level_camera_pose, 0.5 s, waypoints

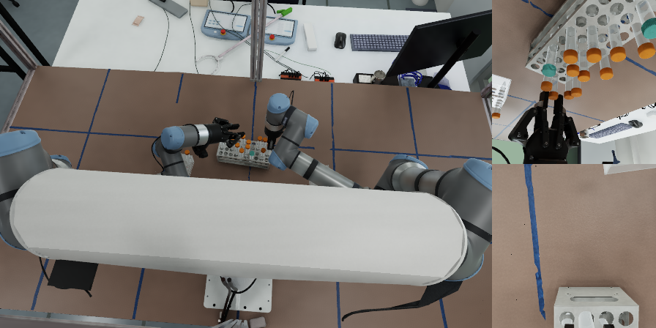R 111 1264 672, -3 100 -2, -16 -3 -99, 29. L -27 1122 660, 72 55 42, -50 0 86, 36. Camera 1394, 0 91 42, 100 0 0
R528816418497600498484497401029 L493781415572555542450500586036

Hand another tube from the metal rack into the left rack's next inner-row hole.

R527814418497600499483498401000
